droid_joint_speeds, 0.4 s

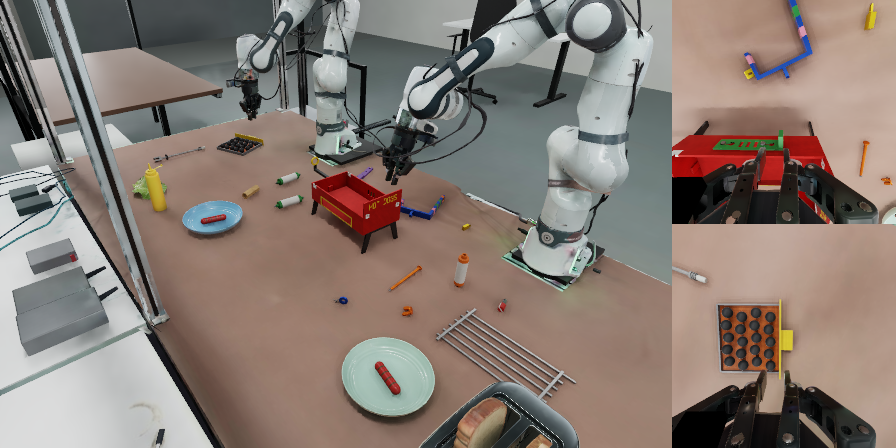R joints -24 -18 -36 -160 -17 146 23, 206 -844 134, 2 -1 -100, -93 -37 -1, 23. L joints -36 -3 -33 -141 21 146 96, 213 67 172, 27 -5 -96, 5 100 -4, 22. Camera 1126 908 806, -53 -65 -55, -78 63 0

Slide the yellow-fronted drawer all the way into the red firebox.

[0.04, 0.08, -0.03, -0.02, 0.05, 0.09, -0.03, 0.72, -0.06, -0.25, 0.07, 0.13, -0.28, -0.33, 0.25, 0.29]
